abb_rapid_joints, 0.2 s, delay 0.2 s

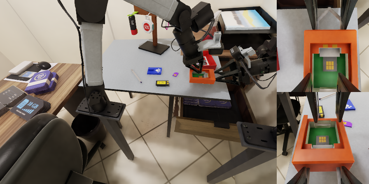R joints 0 100 37 -30 -66 -94, 224 -156 59, -2 92 -40, 100 3 0, 40. L joints -54 109 78 -33 15 32, 230 -75 88, 3 -48 -88, -100 -2 -3, 30. Camera -241 4 438, 62 29 -73, 28 -95 -14
T_ROB_R: MoveAbsJ [0.2,100.3,37.2,-29.9,-66.3,-93.6], vmax, fine, tool0;
T_ROB_R: g_MoveTo 40.2;
T_ROB_L: MoveAbsJ [-53.7,109.4,77.6,-33.3,14.8,32.3], vmax, fine, tool0;
T_ROB_L: g_MoveTo 30.0;

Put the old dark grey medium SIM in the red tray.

T_ROB_R: MoveAbsJ [0.1,100.6,37.0,-29.7,-65.4,-93.4], vmax, fine, tool0;
T_ROB_R: g_MoveTo 0.0;
T_ROB_L: MoveAbsJ [-54.2,108.3,77.2,-33.0,15.3,31.4], vmax, fine, tool0;
T_ROB_L: g_MoveTo 29.2;
